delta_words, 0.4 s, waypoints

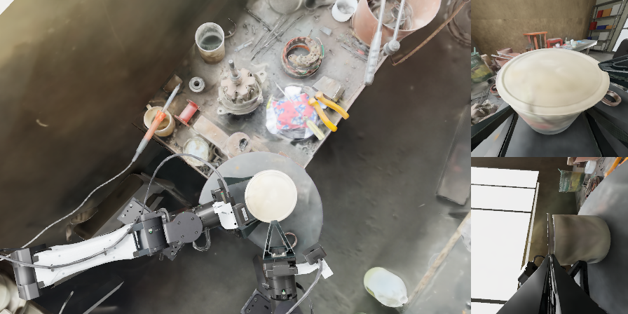R 85 688 -78, -12 -3 99, 7 100 4, 3. L 45 734 -18, 92 20 34, 33 7 -94, 94. Camera 982, 0 99 10, 100 0 0

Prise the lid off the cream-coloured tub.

R left 2 up 34 near 5 tipaway 2 close 3 L left 4 down 30 near 1 tipnear 1 tipleft 5 close 10
